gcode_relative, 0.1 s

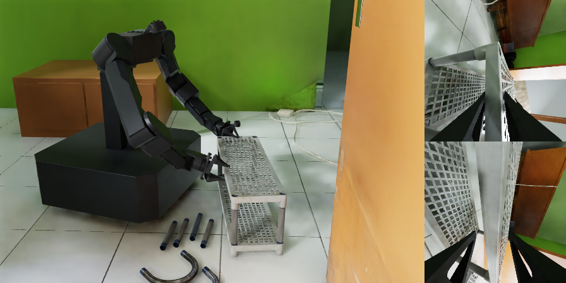R 432 -105 236, 87 33 -35, 32 16 94, 58. L 364 284 242, 86 -44 -25, 11 -31 94, 32. Camera 946 -1666 972, -32 88 -34, 94 34 0

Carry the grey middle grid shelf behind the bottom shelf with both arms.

T1 G91 G1 X0.1 Y0.3 Z0.1 A0.3 B-0.1 C0.4 S53.6
T2 G91 G1 X0.0 Y0.0 Z0.0 A0.0 B0.0 C0.0 S26.8
